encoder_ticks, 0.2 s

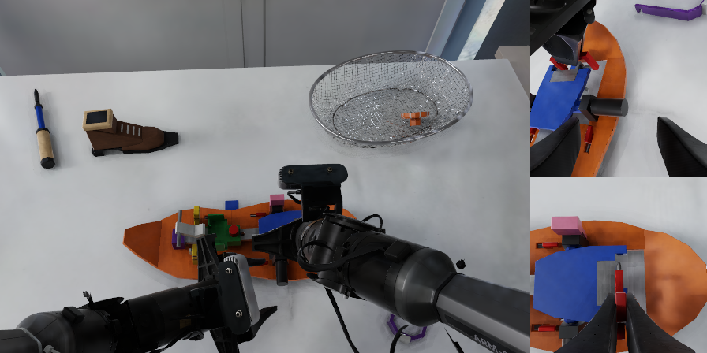R joints 42 105 -61 -37 30 68, 357 -81 84, 51 0 -86, 2 -100 1, 6. L joints -39 108 -37 36 -35 8, 288 -6 67, 42 -71 -57, -89 -21 -40, 60. Camera 83 -6 643, 56 -2 -83, -3 -100 0
2529,3248,1355,1630,2392,2825,6,1602,3274,1629,2457,1654,2137,60

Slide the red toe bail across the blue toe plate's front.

2524,3248,1357,1634,2384,2823,0,1602,3274,1629,2457,1654,2137,60
